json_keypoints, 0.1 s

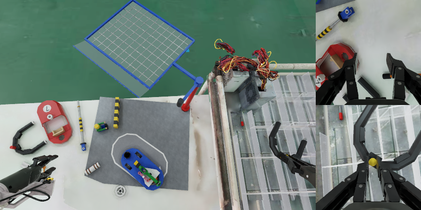R 519 -461 228, 51 6 -86, -6 -99 -11, 13. L 484 425 72, 43 -18 -89, -86 20 -46, 50. Camera 447 23 918, 34 -3 -94, 3 -100 4
{"right": {"points": [457.5, -468.7, 330.5, 519.8, -444.6, 229.5, 517.9, -477.4, 225.9]}, "left": {"points": [432.1, 446.0, 178.3, 453.3, 431.9, 55.9, 514.1, 417.7, 88.2]}}

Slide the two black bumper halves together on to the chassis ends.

{"right": {"points": [457.4, -468.7, 330.5, 519.2, -451.0, 228.7, 518.0, -470.9, 226.5]}, "left": {"points": [439.0, 458.4, 183.0, 461.9, 456.0, 60.7, 518.0, 437.3, 89.2]}}
